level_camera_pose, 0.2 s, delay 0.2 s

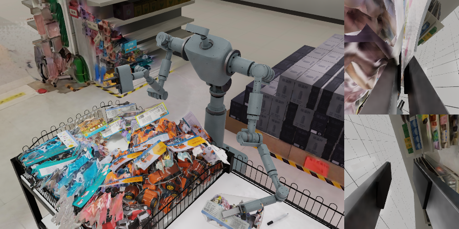R -372 816 1495, -68 -14 -72, 13 94 -31, 33. L 265 1276 975, -96 12 -26, 7 -79 -60, 2. Camera 1458, 0 56 83, 100 0 0
R407704624432486428513594469033 L566819494404512474507421440002

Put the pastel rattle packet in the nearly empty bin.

R407705624432486428514594469033 L566820494404511475507421439000
